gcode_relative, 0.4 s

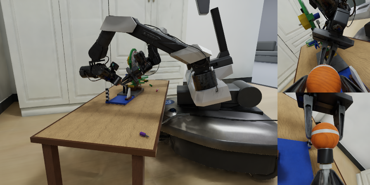R 386 83 396, 73 47 -50, 67 -36 64, 11. L 396 144 422, -12 -90 -42, -87 30 -39, 50. Camera 76 1048 600, 21 -95 -25, -98 -21 0

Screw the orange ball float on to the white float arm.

T1 G91 G1 X0.0 Y0.0 Z0.0 A0.0 B0.0 C0.0 S0.0
T2 G91 G1 X0.0 Y0.2 Z-1.0 A-1.0 B-15.1 C-6.8 S45.3
